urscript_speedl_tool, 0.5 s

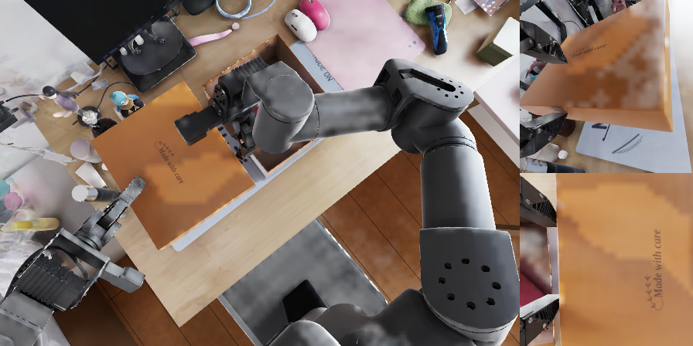R -81 726 180, -21 97 -15, -56 1 83, 101. L -284 679 50, 20 71 68, -69 59 -41, 79. Camera 898, 0 99 12, 100 0 0

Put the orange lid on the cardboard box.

speedl(in_tool([-0.143, 0.012, -0.037, 0.01, 0.03, -0.01]), a=5) # right
rq_move(20) # right
speedl(in_tool([0.019, -0.117, 0.092, -0.03, 0.03, -0.01]), a=5) # left
rq_move(78) # left
